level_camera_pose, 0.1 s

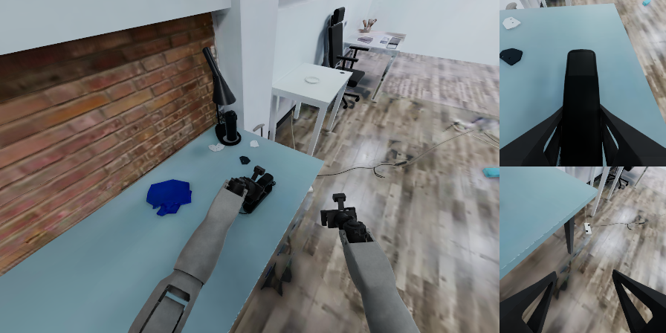R 363 745 435, 9 63 77, 99 -15 1, 89. L 35 725 547, 44 72 53, 77 0 -64, 48. Base. Camera 802, 0 72 69, 100 1 0
R591686359509563577599485501089 L509681387544572553577500436048 B500500500

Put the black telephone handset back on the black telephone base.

L510683387544572554577500436005
